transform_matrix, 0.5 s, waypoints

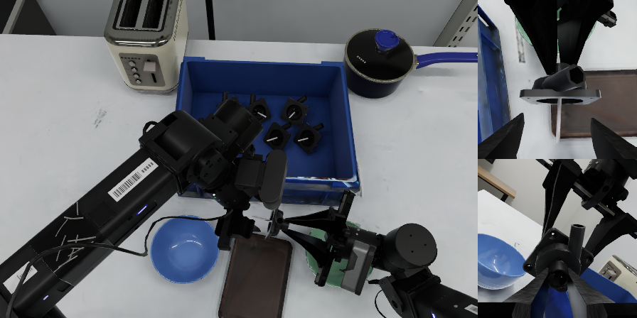R 225 -48 155, 22 97 9, 78 -24 58, 17. L 239 6 174, -11 -47 -88, -98 22 1, 52. Camera 41 32 776, 44 1 -90, 3 -100 0
right matrix: -0.588 0.777 0.224 0.225 0.058 -0.237 0.970 -0.048 0.807 0.583 0.094 0.155; gripper: 0.017
left matrix: -0.188 -0.976 -0.113 0.239 -0.855 0.219 -0.470 0.006 0.483 0.009 -0.875 0.174; gripper: 0.052

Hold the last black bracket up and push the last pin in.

right matrix: -0.588 0.777 0.224 0.225 0.057 -0.236 0.970 -0.048 0.807 0.584 0.095 0.155; gripper: 0.000
left matrix: -0.193 -0.974 -0.122 0.238 -0.850 0.228 -0.475 0.004 0.490 0.012 -0.872 0.175; gripper: 0.064
